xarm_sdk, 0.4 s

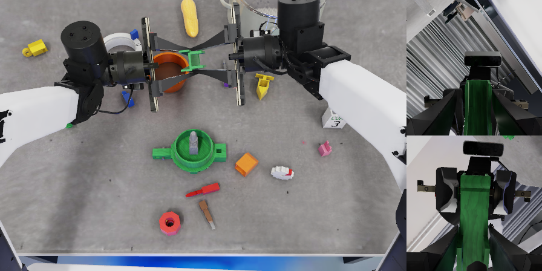R 385 21 254, -1 98 -18, -76 -12 -64, 28. L 408 24 221, 16 -99 -1, 78 11 62, 36. Camera 4 -1 706, 46 0 -89, 3 -100 2
right.set_servo_cartesian([384.9, 21.1, 253.6, -105.4, 48.7, -11.0])
right.set_gripper_position(268)
left.set_servo_cartesian([407.6, 24.1, 220.5, 91.2, 51.6, 10.0])
left.set_gripper_position(350)

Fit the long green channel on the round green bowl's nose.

right.set_servo_cartesian([385.0, 20.6, 252.9, -105.4, 48.6, -11.0])
right.set_gripper_position(390)
left.set_servo_cartesian([409.6, 23.2, 221.0, 91.2, 51.7, 10.5])
left.set_gripper_position(0)
